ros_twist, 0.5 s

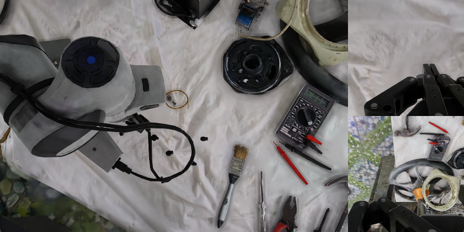R 345 -333 386, 44 0 -90, -1 100 0, 88. L 359 124 43, 1 0 -100, 17 98 0, 4. Camera 250 -46 886, 18 9 -98, 46 -89 0

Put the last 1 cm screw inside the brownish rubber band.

right_twist: {linear: {x: 0.000, y: 0.000, z: 0.000}, angular: {x: 0.00, y: 0.00, z: 0.00}}
right_gripper: {position: 0.088}
left_twist: {linear: {x: -0.001, y: 0.001, z: -0.001}, angular: {x: 0.00, y: 0.00, z: 0.00}}
left_gripper: {position: 0.000}
